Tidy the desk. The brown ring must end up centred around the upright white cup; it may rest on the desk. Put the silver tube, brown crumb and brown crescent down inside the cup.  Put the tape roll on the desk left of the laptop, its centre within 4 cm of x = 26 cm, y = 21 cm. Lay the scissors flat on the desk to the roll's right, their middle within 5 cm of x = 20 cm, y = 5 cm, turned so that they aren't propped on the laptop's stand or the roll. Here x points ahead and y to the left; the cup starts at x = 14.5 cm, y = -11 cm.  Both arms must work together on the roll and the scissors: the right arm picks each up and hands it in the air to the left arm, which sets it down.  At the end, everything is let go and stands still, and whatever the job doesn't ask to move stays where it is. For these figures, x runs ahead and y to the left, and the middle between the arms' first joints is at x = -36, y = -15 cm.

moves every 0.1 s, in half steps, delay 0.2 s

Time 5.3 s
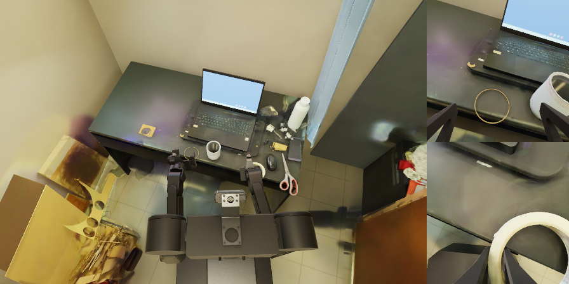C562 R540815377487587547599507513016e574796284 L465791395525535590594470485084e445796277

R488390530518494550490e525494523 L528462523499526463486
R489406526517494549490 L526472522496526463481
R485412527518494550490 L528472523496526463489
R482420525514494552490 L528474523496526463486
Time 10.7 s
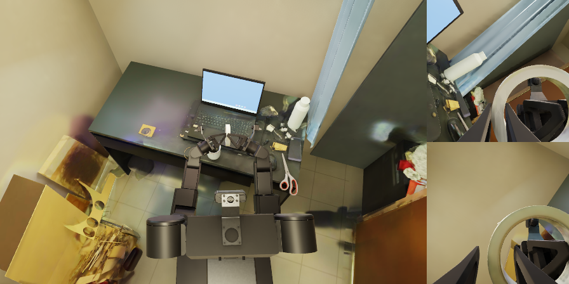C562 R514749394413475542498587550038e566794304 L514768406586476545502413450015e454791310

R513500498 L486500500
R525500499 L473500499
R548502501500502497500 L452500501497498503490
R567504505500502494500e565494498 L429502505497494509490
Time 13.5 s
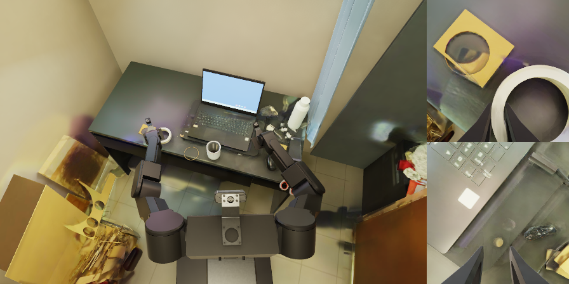C562 R558813415488595529593501536029e607762335 L411820432482586547593500536014e417762335

R504506498 L500512503499498499522
R504506498 L500512497496498499522
R506506500 L498510496497498500518
R504504501 L499504499
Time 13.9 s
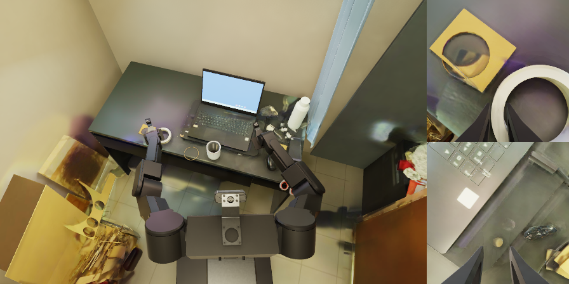C562 R558813415488595529593501536029e607762335 L411822433482586547593500536033e418762335

hold
hold
hold
hold
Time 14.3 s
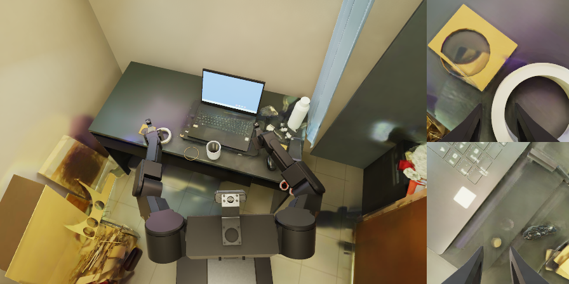C562 R559814415488595529593501536029e607762335 L411823433482586547593500536035e418762336

hold
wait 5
R500512500 L500494500
R500522503 L500490500
R500528500 L499478501
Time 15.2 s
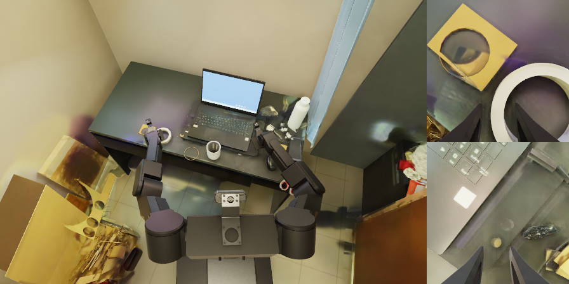C562 R559814415488595529593500536029e607762335 L411823433482587546593500537035e418762336

R498528496 L499468501
R491524495 L500456503
R489522495 L493452502501502501500
R491516495 L513440501496504502500
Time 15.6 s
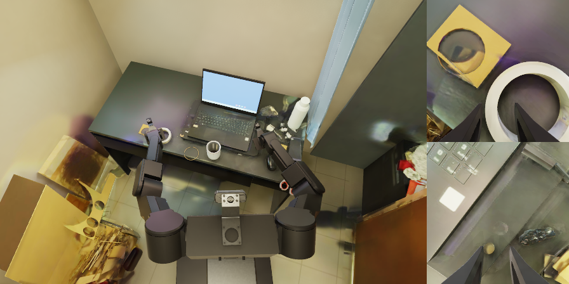C562 R561818416489595530594500535029e607762335 L414819433483587546593499537035e418761336

R493512493 L538432500492506500500
R493510493500500500495 L585422515491512497500
R493510493500500500495 L611426517487514496500
R491510492499498499492 L633450516484518493500
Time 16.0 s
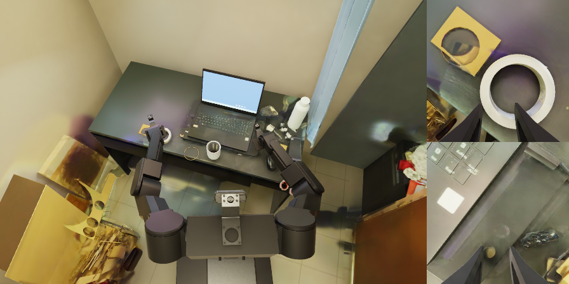C562 R560818416489595530594500535027e606762335 L420809431485592537594501535035e419759338

R493508493499498499492 L642470513484518493500
R496508493499500499492 L612500507486512495500
R498508493500500500492 L586520505489508497500
R500508494500500500493 L540546496490502499500
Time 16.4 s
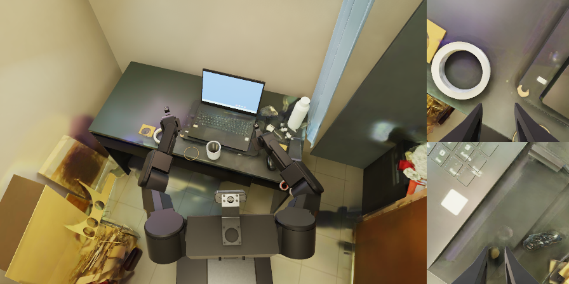C562 R559819416488595530593500536016e606762335 L447802434494596528597499524035e427756345

R503508494 L508558494493500502500
R504508496 L491554495
R504506496 L490550490
R503506494 L500532492
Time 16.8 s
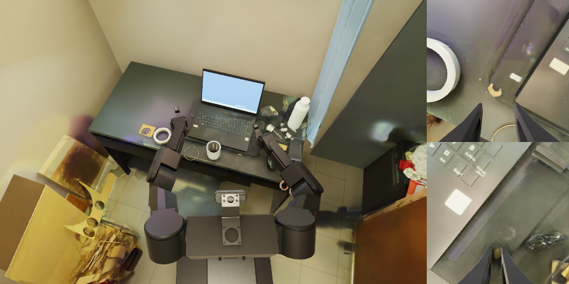C562 R559819416488594531593500536010e606763335 L451810434493597525597501523035e434756348

R501506496 L504516493
R501506496 L501508496
R501506496 L501508496
R501506496 L500508494
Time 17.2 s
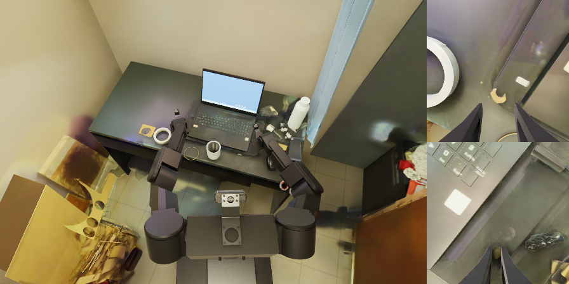C562 R559819416488594531593500536010e606763335 L451812434493597524597501523035e435757349

R501506496 L500506494
R501506496 L500504497
R501506496 L500504497
R501506496 L500504497
R501506496 L500504497
R501506496
R501506496
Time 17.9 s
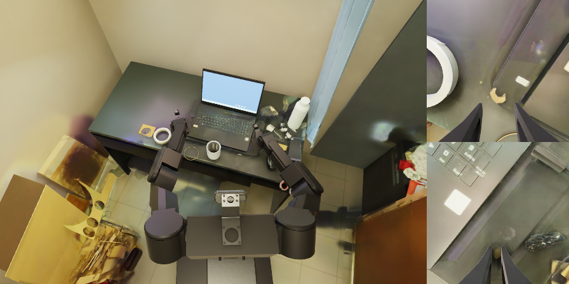C562 R559819416488594531593500536010e606763335 L452813434494597524597501523035e435757349

R501506496
R501506496
R501494496
R501482496
R503458497
R500436503
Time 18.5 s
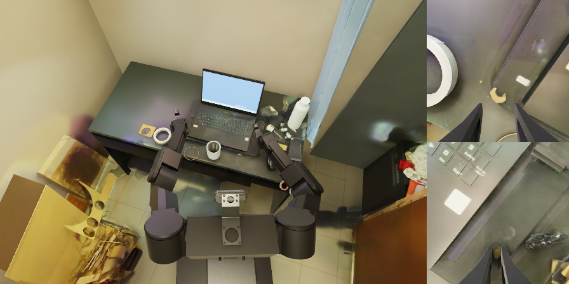C562 R559819415489595529593500536009e606763335 L452813434494597524597501523035e435757348

R479420508503500500500
R456412511501500501500
R413404511501500501500
R376402509499500501500e441468568
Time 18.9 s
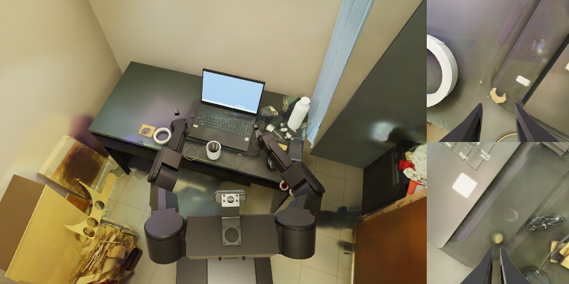C562 R558813411492597522594500534008e604761337 L452813434494597524597501523035e435757348

R347412499494496500500e422460580
R354416494491496497500
R360426494491500497500
R361434493490500496500
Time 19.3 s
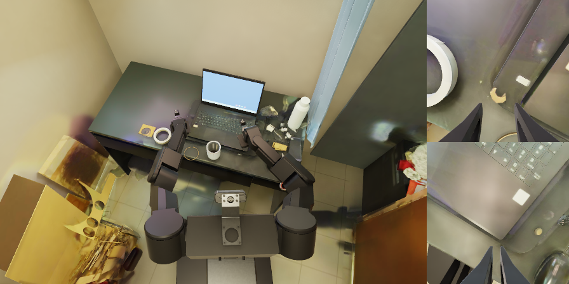C562 R534801409495599514596500530008e592755349 L452813434494597524597501523035e435757348

R373440498493498490500e395388585
R375450498491500492500e384404564
R402472501496502493500
R421486502498502496500
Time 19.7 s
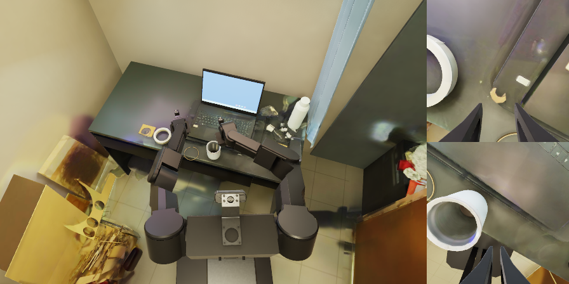C562 R507792403498600503596501529008e574741362 L452813434494597524597501523035e435757348

R462506505
R492516512e480474509
R506510511e499474510
R516492518504502496500
